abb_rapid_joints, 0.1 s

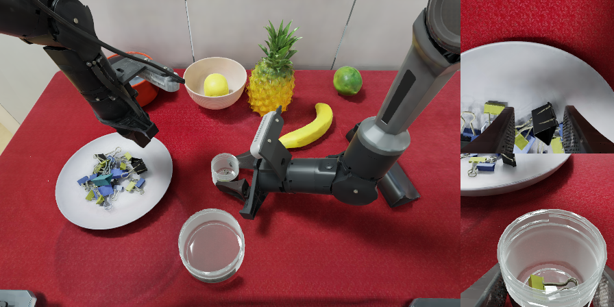R joints 29 131 -34 -41 -64 -3, 265 -8 26, 30 85 -44, 94 -33 -1, 51. L joints -21 104 -58 -9 41 20, 304 158 91, 8 -12 -99, -59 -81 5, 29. Camera -2 -22 458, 59 2 -81, 2 -100 -1
T_ROB_R: MoveAbsJ [29.0,130.6,-33.9,-41.4,-64.2,-2.8], vmax, fine, tool0;
T_ROB_R: g_MoveTo 50.9;
T_ROB_L: MoveAbsJ [-20.6,104.1,-58.2,-8.5,41.2,19.7], vmax, fine, tool0;
T_ROB_L: g_MoveTo 29.2;

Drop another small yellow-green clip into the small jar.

T_ROB_R: g_MoveTo 46.9;
T_ROB_L: MoveAbsJ [-18.6,103.5,-56.4,-6.3,40.4,26.1], vmax, fine, tool0;
T_ROB_L: g_MoveTo 28.7;
